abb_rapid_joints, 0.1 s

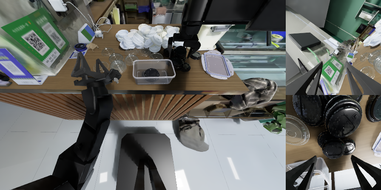R joints -97 27 104 -85 -114 -68 73, 622 -168 69, -3 -5 -100, -20 -98 5, 93. L joints -5 -14 -17 130 -69 9 -35, 471 214 157, 85 23 46, 52 -38 -77, 60. Torso joints 15. Base. Camera 219 27 338, 50 1 -87, 0 -100 -1
T_ROB_R: MoveAbsJ [-97.2,26.6,103.8,-84.8,-113.6,-67.7,72.6], vmax, fine, tool0;
T_ROB_R: g_MoveTo 92.7;
T_ROB_L: MoveAbsJ [-4.6,-14.5,-16.8,129.9,-68.7,9.2,-34.6], vmax, fine, tool0;
T_ROB_L: g_MoveTo 59.8;
Set_torso [15.3];
Set_base [0.0,0.0,0.0];

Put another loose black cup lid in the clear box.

T_ROB_R: MoveAbsJ [-96.9,27.0,103.3,-84.8,-113.6,-67.5,71.5], vmax, fine, tool0;
T_ROB_R: g_MoveTo 93.7;
T_ROB_L: g_MoveTo 60.0;
